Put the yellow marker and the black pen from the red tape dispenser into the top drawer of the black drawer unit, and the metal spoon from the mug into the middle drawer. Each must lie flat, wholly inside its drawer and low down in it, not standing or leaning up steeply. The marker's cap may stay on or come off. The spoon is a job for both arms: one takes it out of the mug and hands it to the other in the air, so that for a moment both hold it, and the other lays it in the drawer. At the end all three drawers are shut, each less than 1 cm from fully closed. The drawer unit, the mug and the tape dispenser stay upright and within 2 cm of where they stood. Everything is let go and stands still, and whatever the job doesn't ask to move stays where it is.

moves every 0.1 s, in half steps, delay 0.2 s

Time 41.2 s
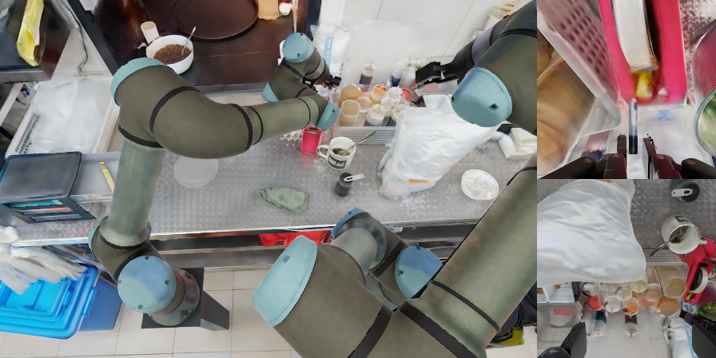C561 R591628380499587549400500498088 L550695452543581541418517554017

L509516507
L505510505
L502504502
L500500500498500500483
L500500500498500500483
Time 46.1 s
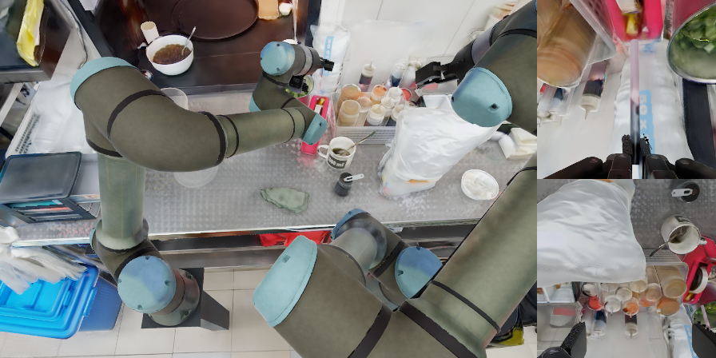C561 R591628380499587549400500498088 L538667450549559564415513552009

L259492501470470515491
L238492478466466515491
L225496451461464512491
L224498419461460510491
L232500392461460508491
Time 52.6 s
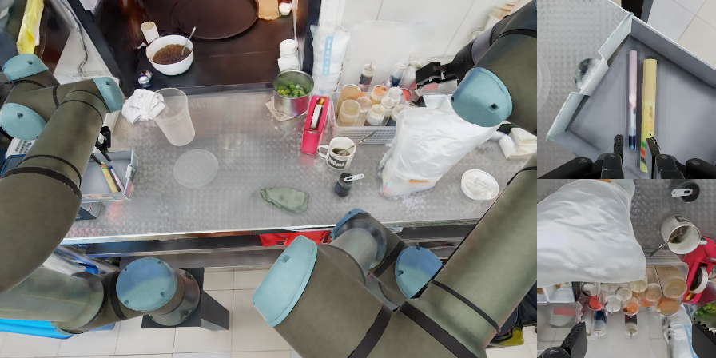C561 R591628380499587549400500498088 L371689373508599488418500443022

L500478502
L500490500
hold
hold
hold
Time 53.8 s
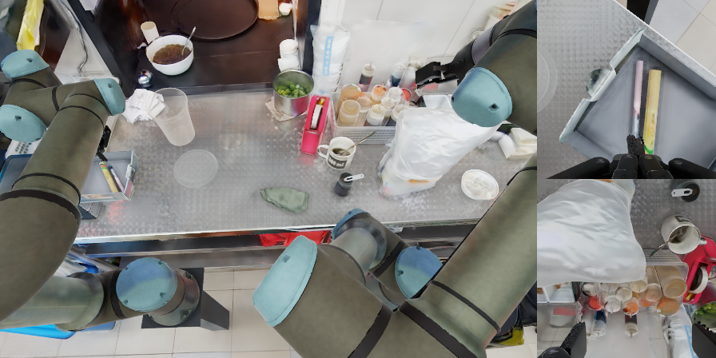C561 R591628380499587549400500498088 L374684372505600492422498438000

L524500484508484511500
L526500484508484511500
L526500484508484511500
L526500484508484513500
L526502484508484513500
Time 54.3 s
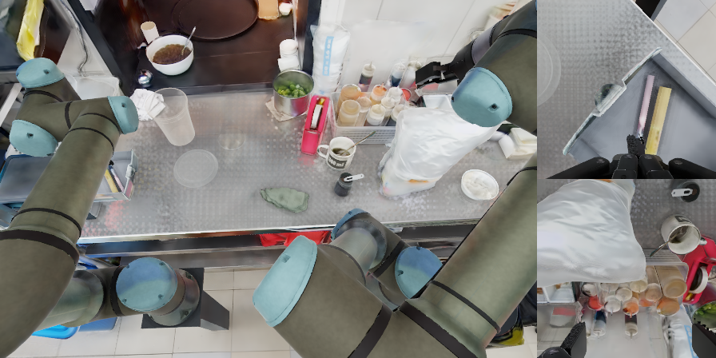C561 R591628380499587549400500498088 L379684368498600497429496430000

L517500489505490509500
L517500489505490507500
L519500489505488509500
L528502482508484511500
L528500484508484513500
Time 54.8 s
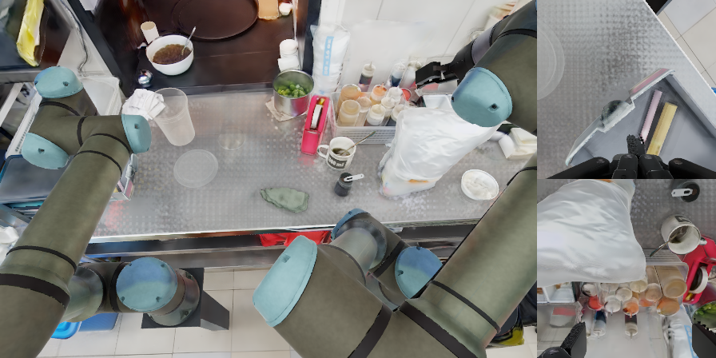C561 R591628380499587549400500498088 L384684365489599502438495422000

L517500489505490507500
L517500489505490509500
L518502487505488509500
L526502482508484513500
L526500484506482511500
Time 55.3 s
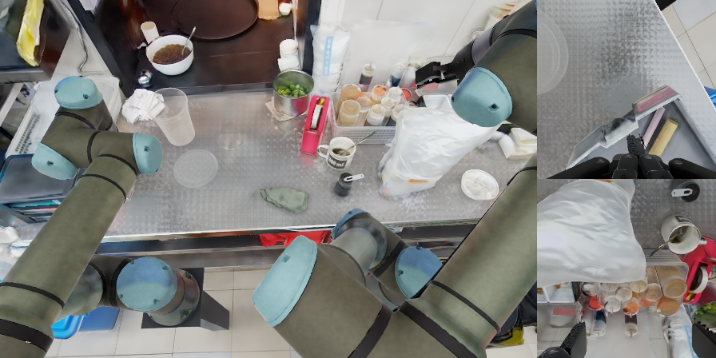C561 R591628380499587549400500498088 L389684362481598506447494416000

L517500489505488507500
L517502489505488509500
L518504485506488511500
L526504482508484513500
L520502487506486511500
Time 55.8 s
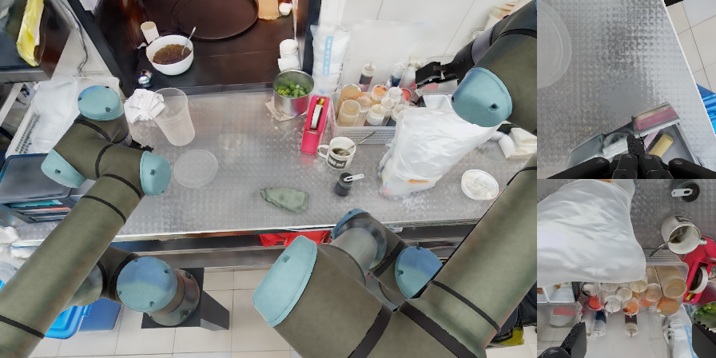C561 R591628380499587549400500498088 L394684359472596508457495410000

L513514492507486509500
L507524495505488509500
L505532495508486511500
L504520497503490508500
L500520500503492508500
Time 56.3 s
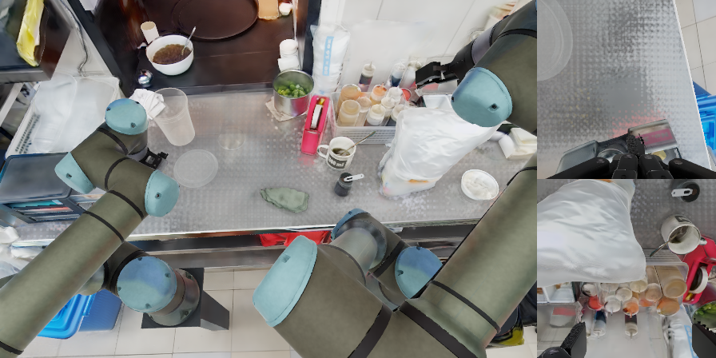C561 R591628380499587549400500498088 L398687356463593509468497405000

L498524500503492508500
L498532502505490509500
L498534500505488507500
L498522500503494506500
L490516498497500509500
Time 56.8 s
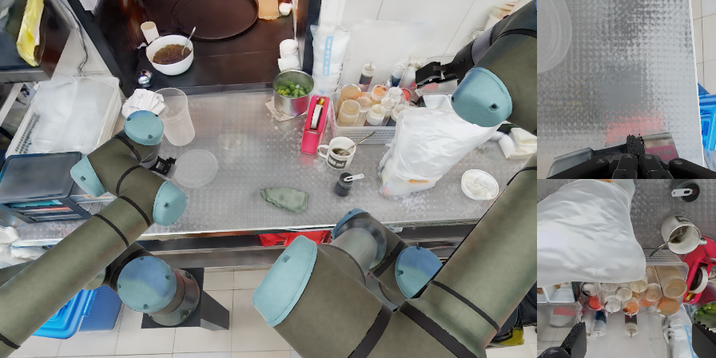C561 R591628380499587549400500498088 L398693356457590509475498403000

L477510497492506513500
L475512498492506513500
L473508496490508514500
L471504496488512512500
L465504495484514515500
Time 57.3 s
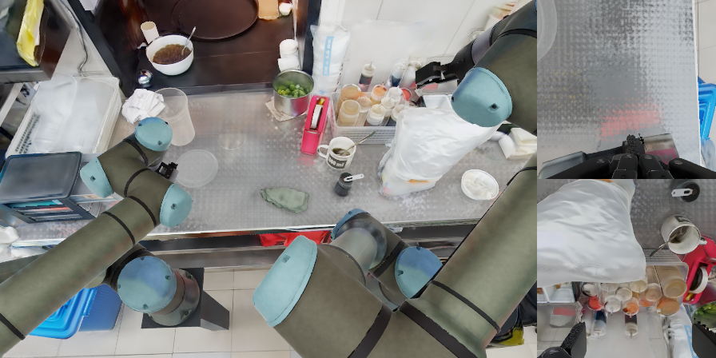C561 R591628380499587549400500498088 L395697356450586508475494403000

L471502496488512512500
L471502496488510512500
L469502495486512512500
L465504495484514515500
L471502496486512514500
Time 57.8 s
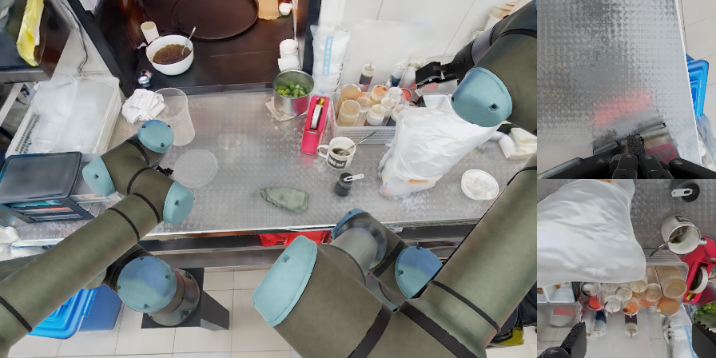C561 R591628380499587549400500498088 L388697355443582504467482407000

L471502496486512514500
L469502495484514515500
L465502495482516517500
L477502497490510512500
L477502497490510512500
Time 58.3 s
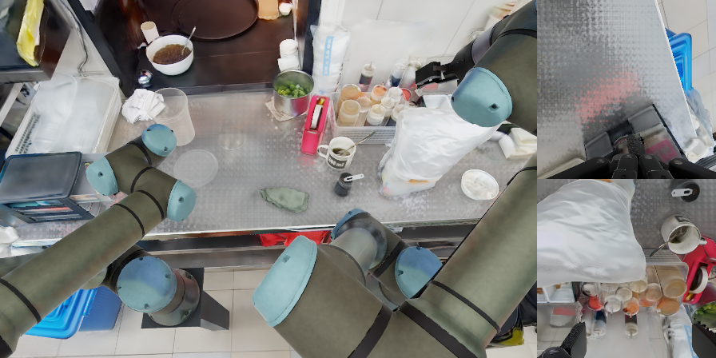C561 R591628380499587549400500498088 L381698354434575501460467414000

L475502496486512512500
L467502495480516517500
L467502493480516517500
L465502493482516517500
L467502495482516517500
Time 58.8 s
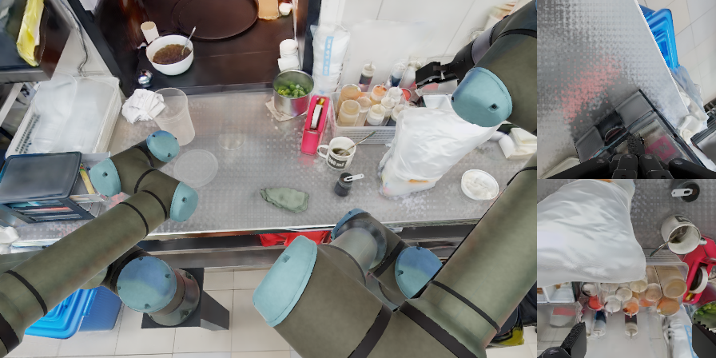C561 R591628380499587549400500498088 L375698353427568500456453423000

L467502497482516517500
L467500497483516519500
L465500497482516517500
L477500497488510512500
L478500499487510510500
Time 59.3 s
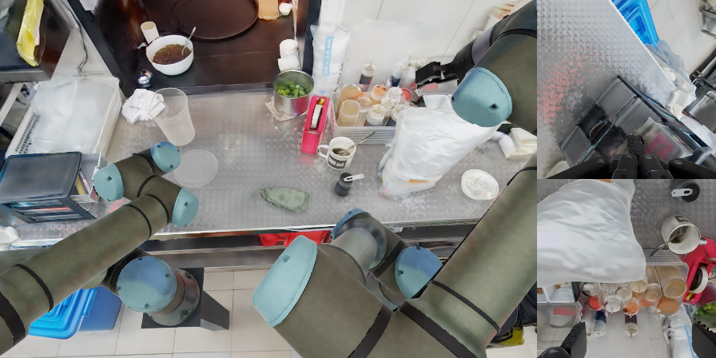C561 R591628380499587549400500498088 L368699352418557501455437436000

L475500498486512514500
L465500499482516517500
L478500499490510512500
L478498499489510510500
L475498498486512512500
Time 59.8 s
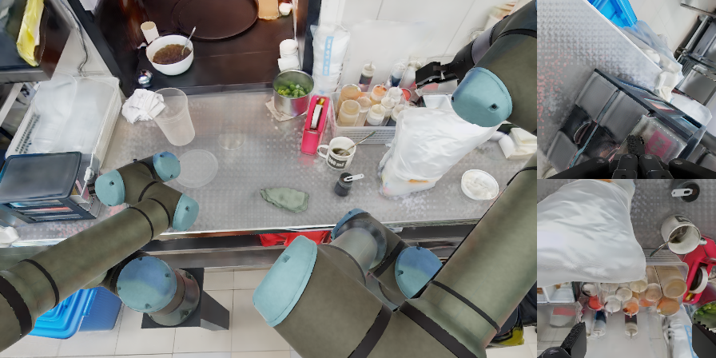C561 R591628380499587549400500498088 L362699352413549504457426448000

L478500499488512512500
L484500500493506507500
L484500500497504505500
L480500499
L477500497
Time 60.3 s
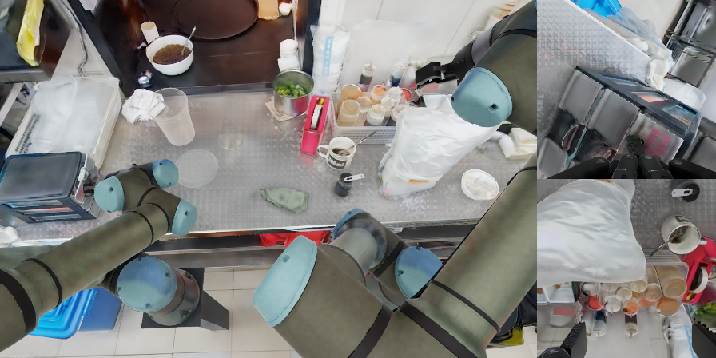C561 R591628380499587549400500498088 L357699352410543506459420457000

L486500498
L494500499
hold
hold
L510502500
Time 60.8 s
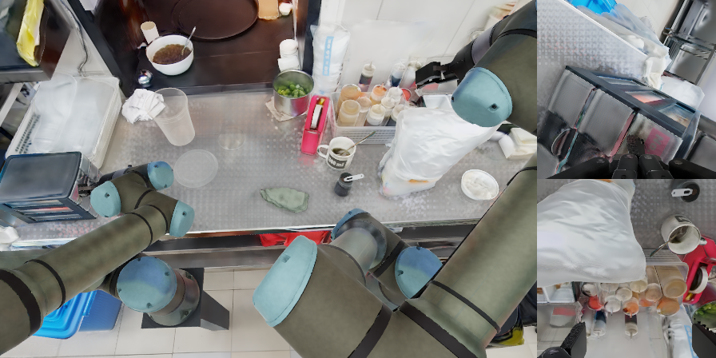C561 R591628380499587549400500498088 L354699351410542507459419458000

L523506503
L531506503
L521504503
L517504505495504505522
L516508510491508507522
L514506510491508507520
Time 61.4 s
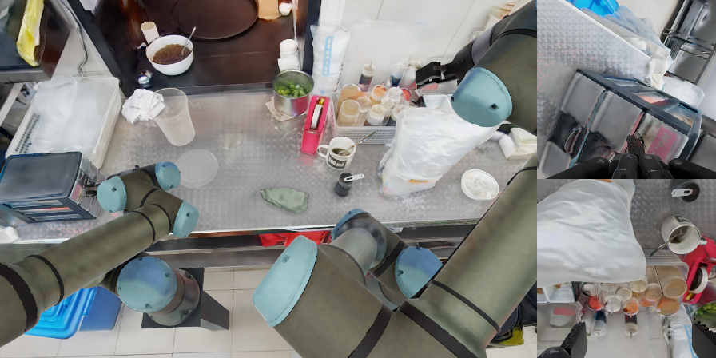C561 R591628380499587549400500498088 L358700352409542507459418459001

L506506511490510512506
L502506514484514517500
L502508514484514515500
L502506514486514512500
L502506512486512512500
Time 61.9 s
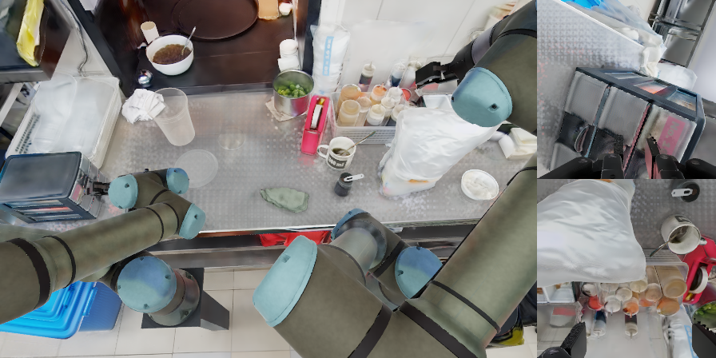C561 R591628380499587549400500498088 L360701354407534511464412470022

L502508514484514515500
L500506510488510512500
L500504510491510509500
L502504510491508509500
L502504510489510510500
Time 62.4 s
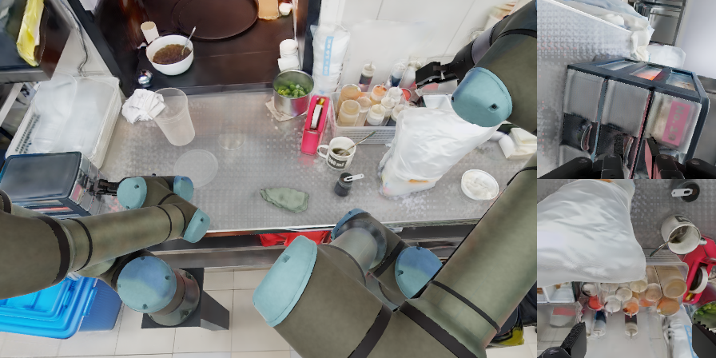C561 R591628380499587549400500498088 L361703357405527516470406482022

L501504508489508510500
L501504508491508509500
L501504506495506507500
L501502506495506505500
L501502506495506505500
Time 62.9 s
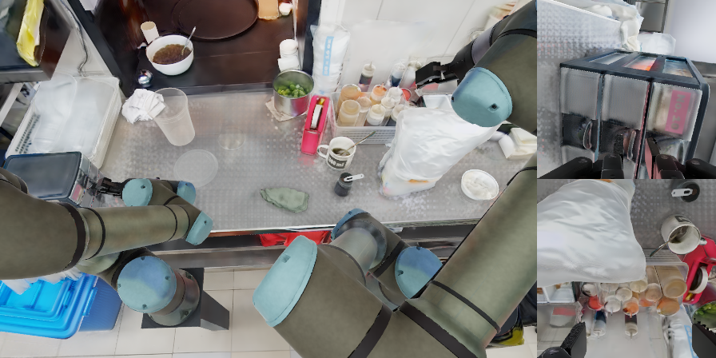C561 R591628380499587549400500498088 L361704359405521521477403491022

L501502506493506505500
L501502506495506505500
L501502506495504505500
L501502506495504505500
L501504506495506507500
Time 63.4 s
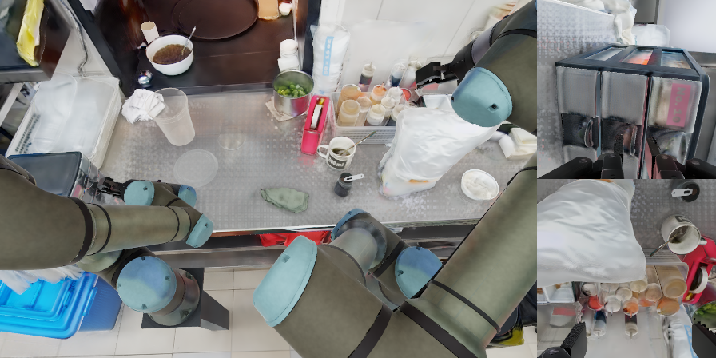C561 R591628380499587549400500498088 L361704360405519524480402496022

L503502506495506505500
L503502506495506505500
L501502506495504505500
L501502506495506507500
L501504506495506507500
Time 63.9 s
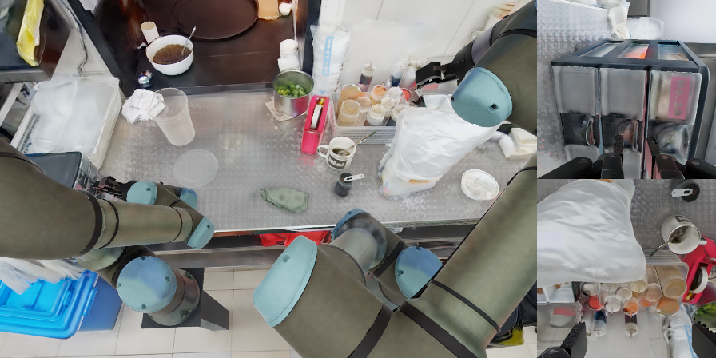C561 R591628380499587549400500498088 L361705361405516527483401500022

L501502504496504503500
hold
hold
hold
hold
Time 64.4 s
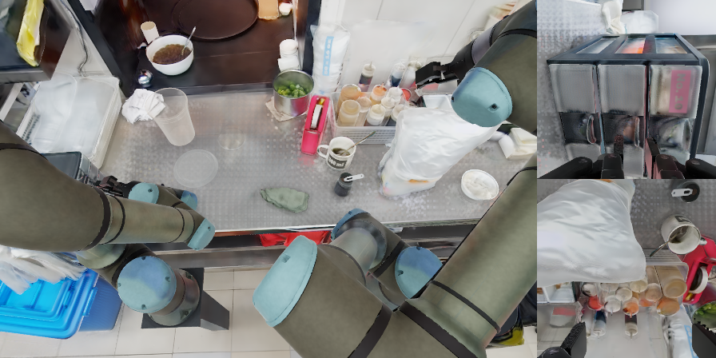C561 R591628380499587549400500498088 L361705362405514529486401504022

L494500501
L488500504
L483500505
L483500507
L483500505
L484500504
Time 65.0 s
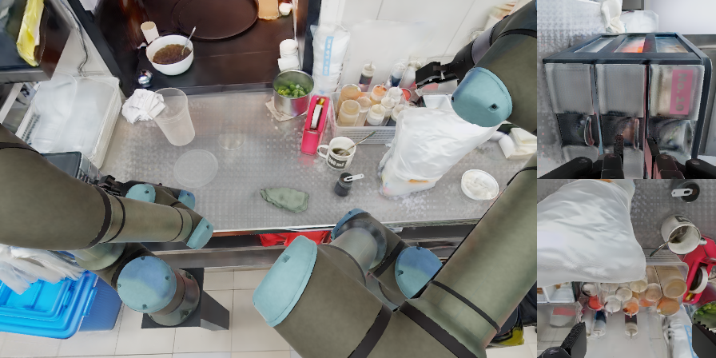C561 R591628380499587549400500498088 L359705362405514529486401504022

L484500504
L484500504
L483500505
L483500505
L488500504
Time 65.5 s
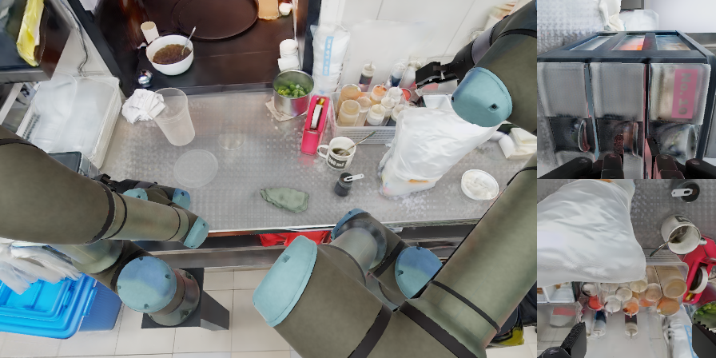C561 R591628380499587549400500498088 L356705363405514529486401504022

L496500503
L500500500500500500478
L500500500500500500478
L500500500500500500480
L500498500500500500495
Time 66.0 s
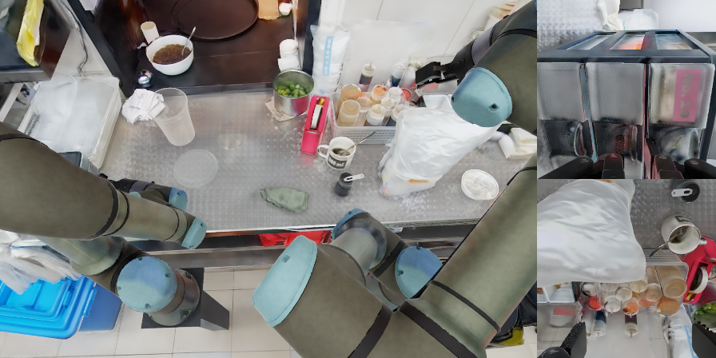C561 R591628380499587549400500498088 L354705364405514529486401504013

L500498500500500500495
L500500502500500500495
hold
hold
hold
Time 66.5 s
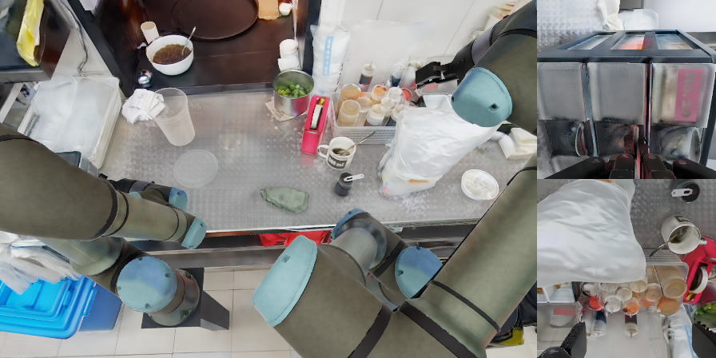C561 R591628380499587549400500498088 L354705364405514529486401504006

hold
L512498500
L524500500
L535500501
L527502502
L527500502
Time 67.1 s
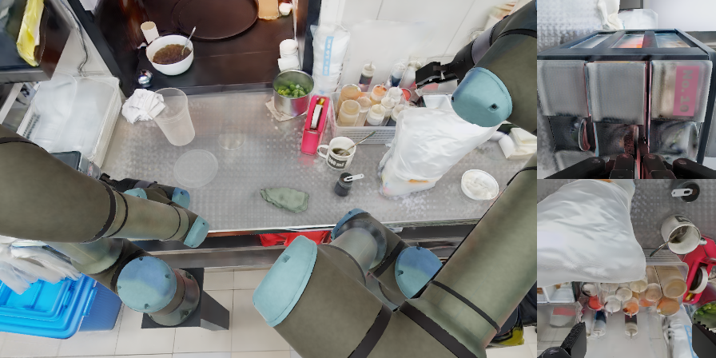C561 R591628380499587549400500498088 L356705364405514529487401504006

L527500502
L533500501
L533502501
L535502501
L535502501
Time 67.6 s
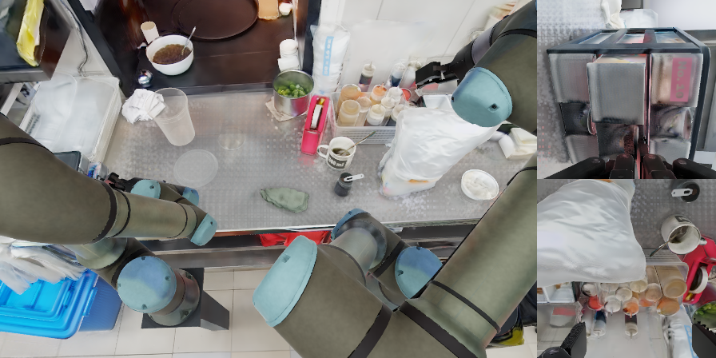C561 R591628380499587549400500498088 L363705364405514529487401504006

L526500500
L526502500
L529502502
L533502501
L533500501
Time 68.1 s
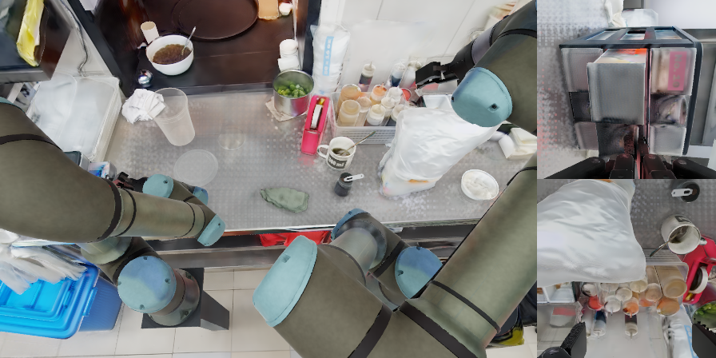C561 R591628380499587549400500498088 L369705365405514529487401504006

L533500501
L533502501
L533502501
L522502499
L522500501
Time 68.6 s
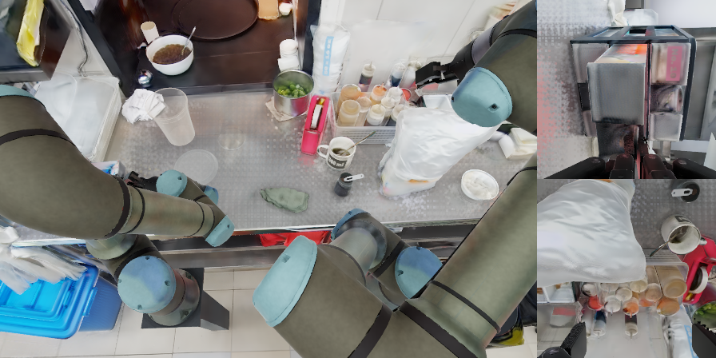C561 R591628380499587549400500498088 L377705365405514529486401504006

L524500500
L533500501
L532502499
L532502499
L533502501
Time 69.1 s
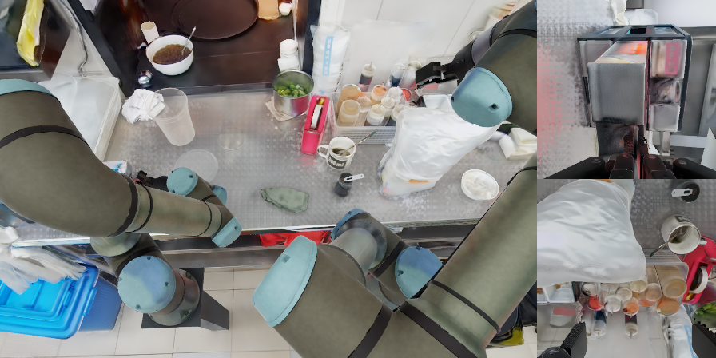C561 R591628380499587549400500498088 L383705366405514529486401504006

L522500501
L522500501
L524500500
L530502499
L518502499
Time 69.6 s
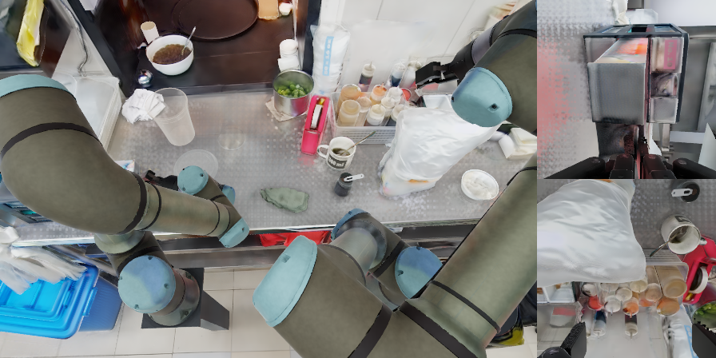C561 R591628380499587549400500498088 L389705366405514529486401504006

L508502499
L500500498500500500525
L500500498500500500525
L500500498500500500524
L500500498500498500511
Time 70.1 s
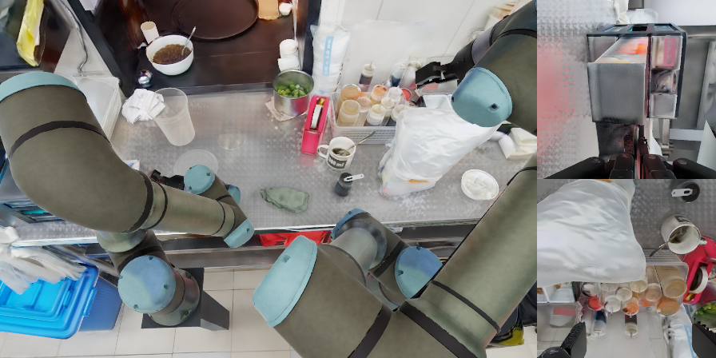C561 R591628380499587549400500498088 L393706366405514529486401504012

hold
hold
hold
hold
hold
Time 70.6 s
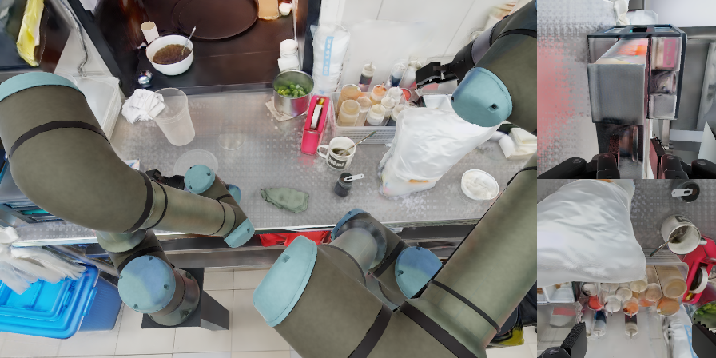C561 R591628380499587549400500498088 L393705366405514529486401504029

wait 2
L510500496
L517498495
L523498494
L521496495
L514498496
L514490498
L518482497
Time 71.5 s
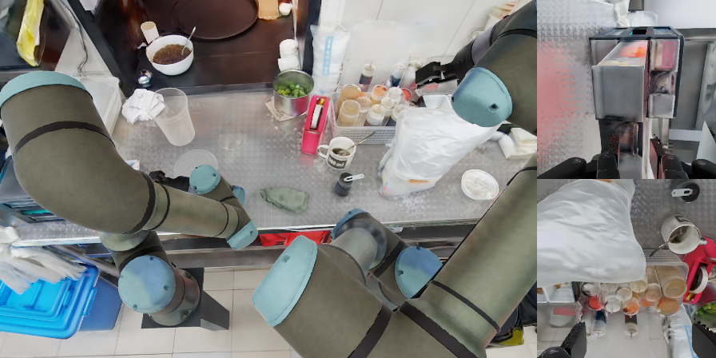C561 R591628380499587549400500498088 L396705365405514529486401504029

L521478495
L514474496
L508472499
L506472501
L504484499
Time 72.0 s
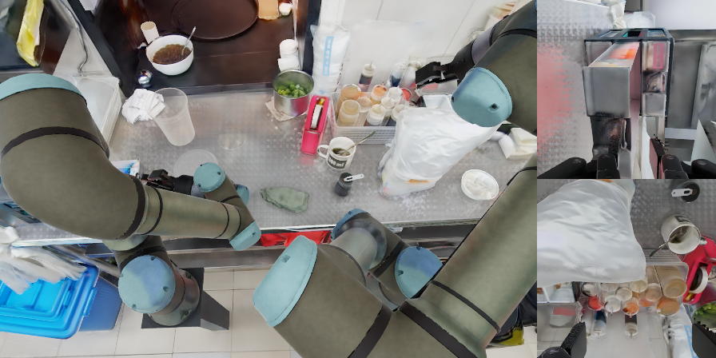C561 R591628380499587549400500498088 L399701364405514529487401504029

L502494500
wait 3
L506502499503498495500
L519508493512486484500
L544518485525470466500
L574528478538452448500
